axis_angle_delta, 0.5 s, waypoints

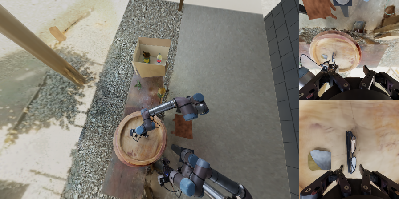R 632 191 114, 12 9 -99, 30 95 12, 59. L 371 408 417, 49 0 -87, 1 100 0, 87. Camera 508 144 1384, 6 -28 -96, -98 -20 0

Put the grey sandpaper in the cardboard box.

right position: -3.5 -6.0 4.5; rotation: -0.56 0.81 0.16 5.6; gripper: 8.7
